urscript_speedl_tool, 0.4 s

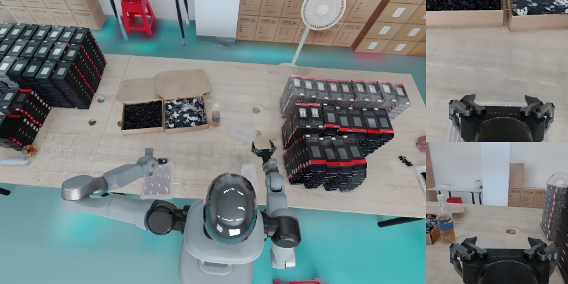R 307 1201 647, -8 25 97, 100 -1 9, 102. L -335 1334 570, -1 88 48, 100 -1 4, 102. Camera 1395, 1 88 47, 100 -1 0

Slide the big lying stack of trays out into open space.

speedl(in_tool([0.000, 0.000, 0.000, 0.00, 0.00, 0.00]), a=5) # right
rq_move(0) # right
speedl(in_tool([-0.030, 0.000, -0.017, 0.00, 0.00, 0.00]), a=5) # left
rq_move(0) # left
